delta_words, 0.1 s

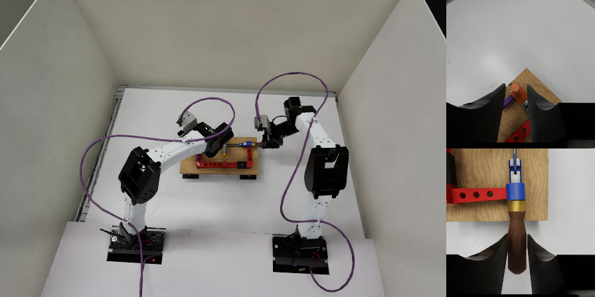R 171 885 494, -71 70 1, 3 1 100, 26. L -150 839 495, -64 41 65, 71 0 70, 30. Camera 984, 0 88 47, 100 0 0

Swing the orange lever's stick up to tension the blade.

R left 2 tipaway 0 close 12 L right 3 up 9 near 4 tipleft 1 open 1
